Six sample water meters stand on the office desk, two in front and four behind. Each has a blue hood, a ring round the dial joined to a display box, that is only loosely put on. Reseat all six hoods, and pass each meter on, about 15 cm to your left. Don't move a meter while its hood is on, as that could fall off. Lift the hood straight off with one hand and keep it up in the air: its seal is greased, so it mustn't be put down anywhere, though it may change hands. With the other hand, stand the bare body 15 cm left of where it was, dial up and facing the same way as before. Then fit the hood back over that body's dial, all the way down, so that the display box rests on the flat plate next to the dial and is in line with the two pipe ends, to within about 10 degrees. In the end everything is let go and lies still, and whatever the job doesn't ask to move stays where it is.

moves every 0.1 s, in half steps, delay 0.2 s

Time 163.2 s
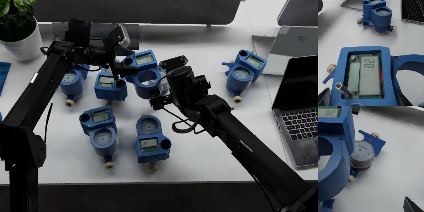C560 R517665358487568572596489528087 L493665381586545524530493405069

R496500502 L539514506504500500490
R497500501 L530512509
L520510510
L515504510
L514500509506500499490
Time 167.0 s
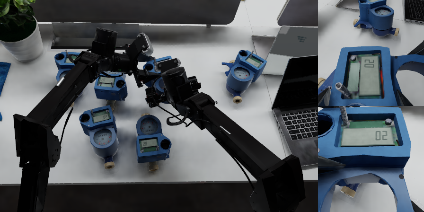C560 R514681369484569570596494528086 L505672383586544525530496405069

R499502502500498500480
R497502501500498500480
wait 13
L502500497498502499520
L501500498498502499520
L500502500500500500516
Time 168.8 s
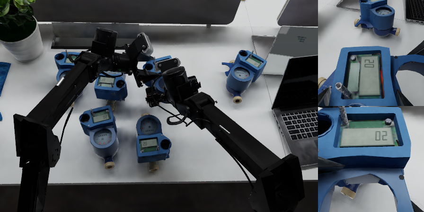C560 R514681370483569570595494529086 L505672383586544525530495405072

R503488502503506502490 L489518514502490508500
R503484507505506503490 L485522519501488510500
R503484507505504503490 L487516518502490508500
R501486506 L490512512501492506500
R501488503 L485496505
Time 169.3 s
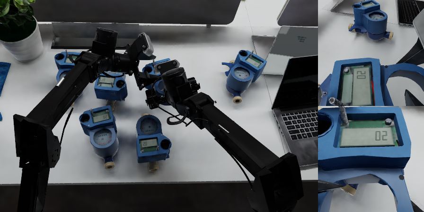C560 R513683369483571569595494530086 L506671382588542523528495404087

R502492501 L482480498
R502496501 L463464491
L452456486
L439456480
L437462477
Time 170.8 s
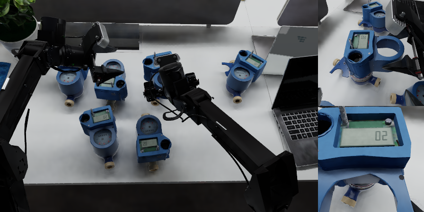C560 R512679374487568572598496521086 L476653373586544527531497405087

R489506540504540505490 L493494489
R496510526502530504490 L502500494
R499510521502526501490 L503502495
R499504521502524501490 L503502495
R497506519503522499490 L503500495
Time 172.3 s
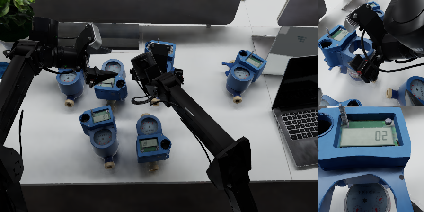C560 R507682387511564576599503483086 L474652370587543525530496405087

R503504499
R503502499
R504506500
R503504499
R503502499
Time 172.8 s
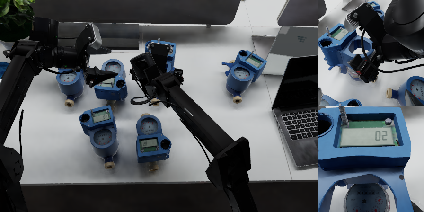C560 R507682388513563576598502482086 L474652370587543525530496405087

hold
hold
hold
R500512507
R502522515
R503530518
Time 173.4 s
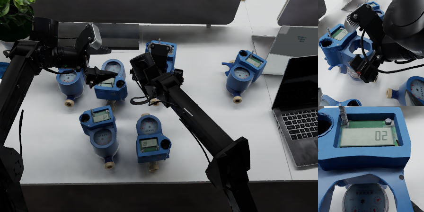C560 R508682388514563576598501482086 L474652370587543525530496405087

R504526517
R501520513501500503490
R498518511
R497520505
R498518503
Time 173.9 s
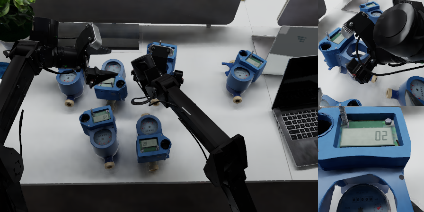C560 R509688390515564576598500480086 L474652370587543525530496405087

R498514503
R496514502
R496508502
R496504502
hold
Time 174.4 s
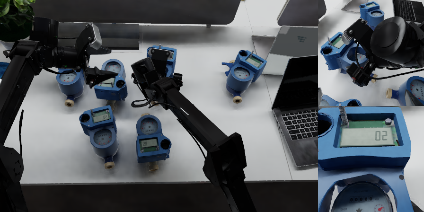C560 R509692391515564576598500480087 L474652370587543525530496405087

hold
hold
R496504502
R496508502
R497514501
R499518502
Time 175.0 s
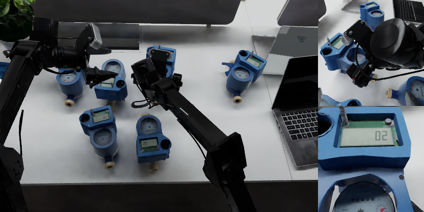C560 R508693391514564576598501481087 L474652370587543525530496405087

R501520503
R500518504
R500526504
R498534503
R496538502
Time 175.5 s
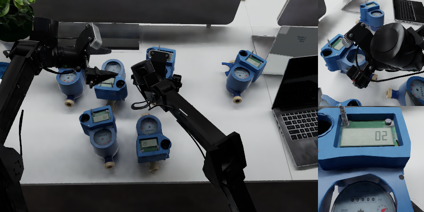C560 R508694391515562577598500480087 L474652370587543525530496405087

R496542500495496504490
R497526501496498502514
R496516500
R496516500495498504500
R498516496
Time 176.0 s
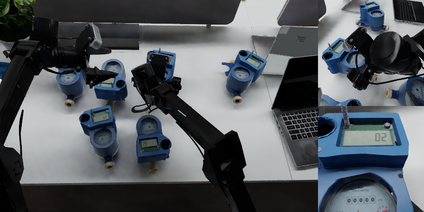C560 R508697392515562577598501480087 L474652370587543525530496405087

R497518493494498501500
R495508482494496501500
R493498470496496500500
R493476462
R491460461
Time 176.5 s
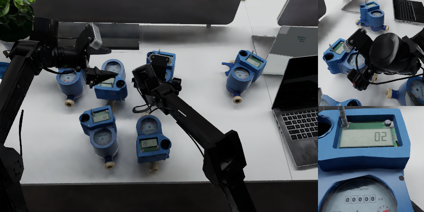C560 R508700390514564576598501481087 L474652370587543525530496405087

R494452461
R495446459
R497446463
R501452468
R506474480
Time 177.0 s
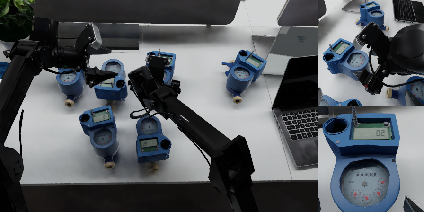C560 R505688382513563577598502482087 L474652370587543525530496405087

R506486490
R505494496
R505496496
R505496496
R505496496
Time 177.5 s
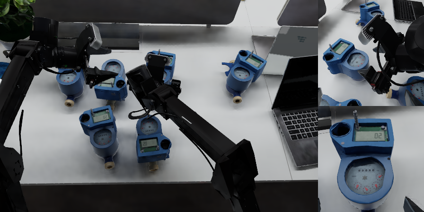C560 R506685380513563576598502482087 L474652370587543525530496405087

R504496498
hold
hold
hold
hold
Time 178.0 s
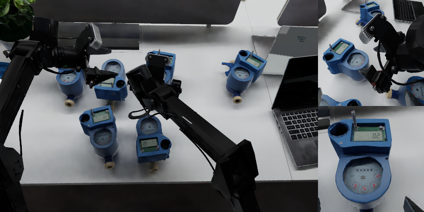C560 R506685379514563576598501481087 L474652370587543525530496405087

R518498502500504500500
R536500504501508498500
R562500506502514497500
R576502510505518496500
R565500510506514499500
R564498512506514499500
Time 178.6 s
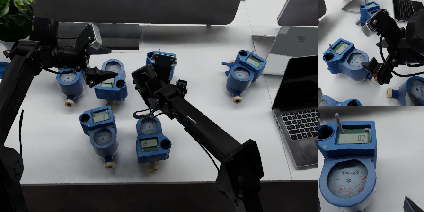C560 R516685380521563575597499474087 L474652370587543525530496405087

R565498510504514498500
R575500509505518496500
R579502510505518496500
R581502511505518496500
R575500509505516496500
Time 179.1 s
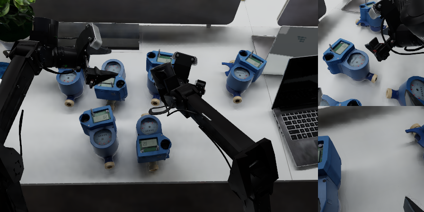C560 R532684382532559574593498462087 L474652370587543525530496405087

R575500509505516496500
R577500509505516496500
R577500509505516496500
R578500511505516496500
R578500511503516495500
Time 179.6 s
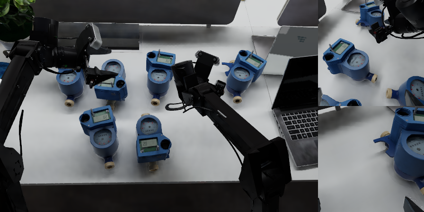C560 R550684383543556571586497450087 L474652370587543525530496405087

R577502509503516495500
R570502506503514495500
R556502505503512495500
R544500504502510497500
R537502505502508497500
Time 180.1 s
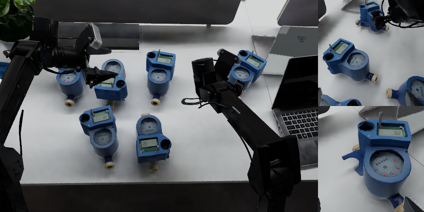C560 R567684385553553566579496439087 L474652370587543525530496405087

R528504504501506498500
R523504505
R519506503501504498500
R518506502
R518508502499504497500
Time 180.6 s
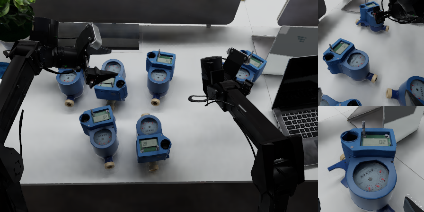C560 R573683386557551565576497435087 L474652370587543525530496405087

R518506502
R519504503499504497500
R512506503
R507506504
R502508504
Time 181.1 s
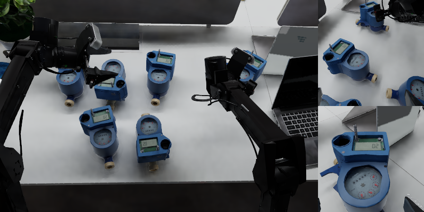C560 R577683386559550563574496433087 L474652370587543525530496405087

R502508504
R502508504
R503508502
R502508501
R500504500
R500504500
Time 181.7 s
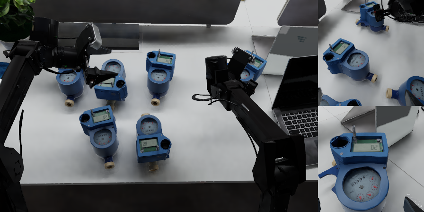C560 R577683386560550563574496433087 L474652370587543525530496405087

hold
hold
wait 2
R504520505
R509538513
R513552520
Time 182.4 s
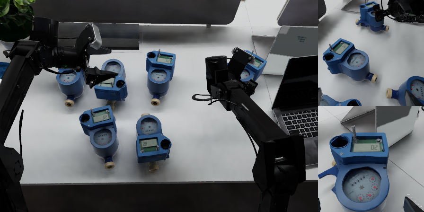C560 R577684387560550563574496433087 L474652370587543525530496405087

R517554525
R518542528
R516532527
R514522526
R514518526
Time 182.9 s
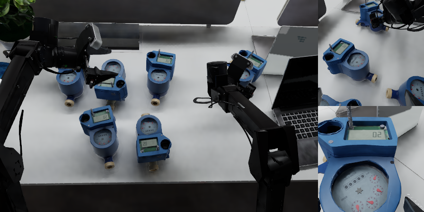C560 R582696391560550562574494433087 L474652370587543525530496405087

R510514521
R506510516
R501502510503498502479
R498498506503498502479
R497498505503498502480
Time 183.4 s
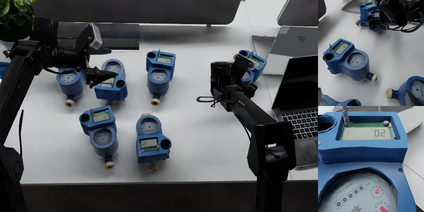C560 R585700394560550562574494433087 L474652370587543525530496405087

R497498505502498501480
R497496505501498503480
R497478508505498503490
R498460511509500501490
R499436509509500501490
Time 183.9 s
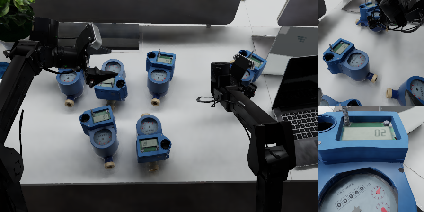C560 R585700394560550562574494433087 L474652370587543525530496405087

R500414507509502501490
R503404507510502499490
R505410503510502499490
R506444499
R504466498
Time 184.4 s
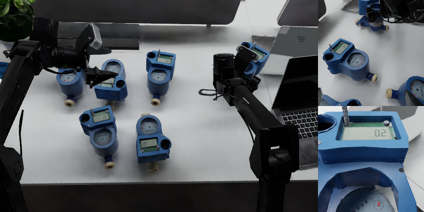C560 R584688396559549564575497434087 L474652370587543525530496405087

R503476499
R503476502
R503474502506502499490
R503474502506502499490
R502478501
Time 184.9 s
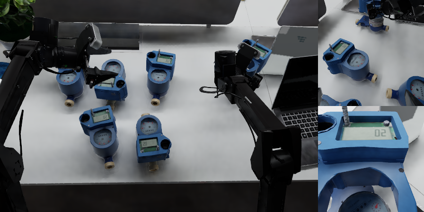C560 R584687396559549564575496434087 L474652370587543525530496405087

R503484499
R503492499
R503496499
hold
hold
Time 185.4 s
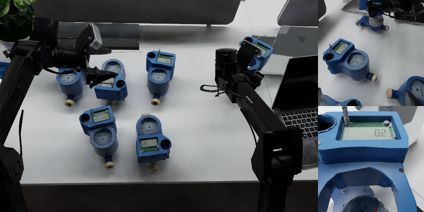C560 R585684396560548564574497433087 L474652370587543525530496405087

hold
R491496485500494500490 L518502497500502500500
R479492470500486500490 L535506494500504500500
R462486455500478500490 L556510490502506501500
R446486451500470500490 L565512491502506501500
R450490456498472499490 L556508493
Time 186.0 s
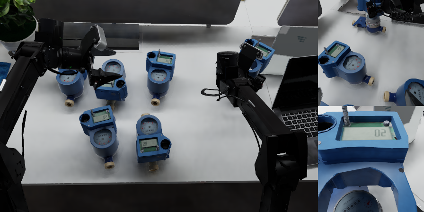C560 R583682390557547567577496437087 L480653369588543522526495404087

R451492455498470499490 L558508494503504502500
R450494447498470499490 L562512496503504502500
R444494446498468499490 L568512493504506500500
R442496446498466499490 L571512493504506500500
R444504443496466500490 L571512493504504500500
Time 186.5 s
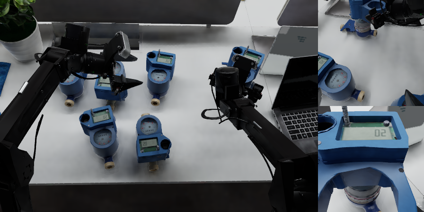C560 R573679376543547577589493454087 L496656365589543516520496402087

R445506444496466500490 L570512494502504501500
R443512445496466500490 L570510494504504500500
R441516444498466499490 L569512496504504500500
R442518442498466499490 L571508496504504500500
R446518447497468501490 L564506496504504500500
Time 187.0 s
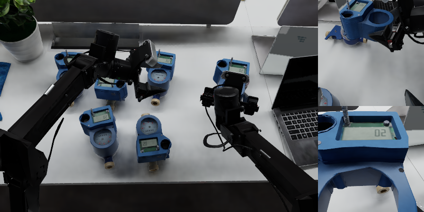C560 R562679362526549584597490476087 L513660362590543511513497401087

R451514457497472501490 L553504498
R458516466497476501490 L539502501504502500500
R465516473497480501490 L533500504
R471514479499484502490 L524500503
R473512483499486502490 L521502501
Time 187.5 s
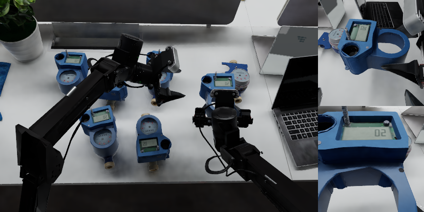C560 R554681351512550586599488493087 L525662360590543507509498400087

R476510485499486502490 L518498502503500499500
R478510486499488502490 L517496503
R477510488498488503490 L514498504
R477512488498488503490 L515498502
R477512488498488503490 L517498503504500500500
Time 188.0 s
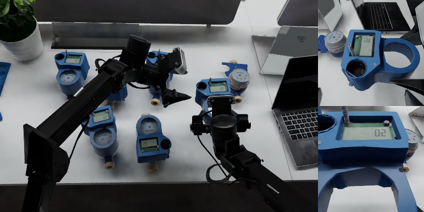C560 R551681347508550586599487499087 L529663359590543506508498400087

R480512490499490502490 L513496506
R483510497499492502490 L504498505
R487508499498492503490 L500498504
R488508500498494503490 L500498504
R488508500498494503490 L500498504
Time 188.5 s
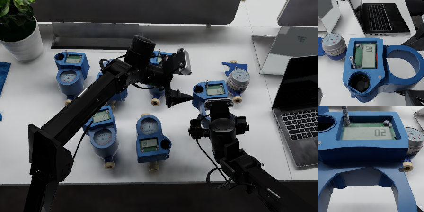C560 R550682346505550587599487502087 L531663359590543505507498400087

R488508500499494502490 L500498504
R490508501 L501498503
R493506500 L501496503
R496504500
hold
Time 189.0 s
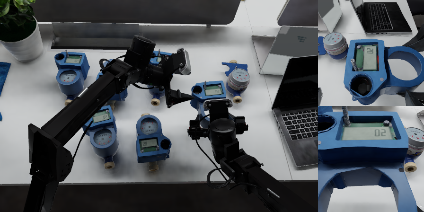C560 R549683346502550586599488504087 L531663360590543507508499400087

hold
hold
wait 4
L513512501499500497494
L528522501500500496494
L538532500
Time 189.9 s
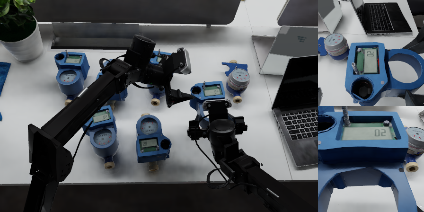C560 R548683346502550586599488504087 L532662360590542507508501400086

L538534500498500499500
L529526502
L523518505499500497500
L516512505
L512514503
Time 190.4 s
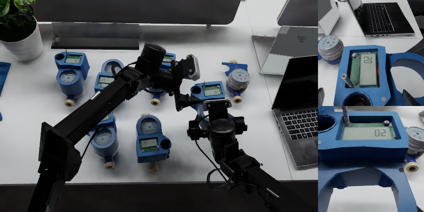C560 R548683346502550586599488504087 L539669360591541507507501400083

L512512500
L512512500
L511512502
L508512503
L508510503
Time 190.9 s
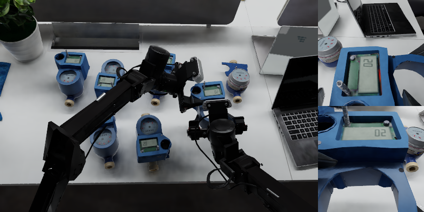C560 R548683346502550586599488504087 L542672360591540506506501400083

L503506502500500500467
L502504501500500500467
L500502500500500500479
L500500500498500499480
L500502500498500499480
